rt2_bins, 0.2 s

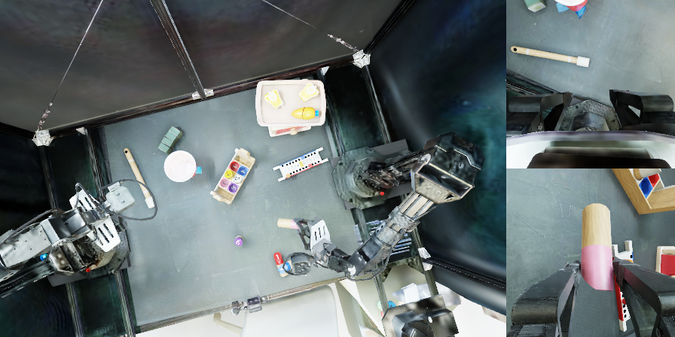R -83 -192 141, 51 43 -75, 82 1 57, 25. L 74 279 252, 4 -9 -100, -92 -39 0, 45. Camera 41 -83 1002, 9 -3 -100, -25 -97 0

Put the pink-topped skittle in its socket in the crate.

0 144 143 140 94 119 165 255 128 128 128 128 128 128 61
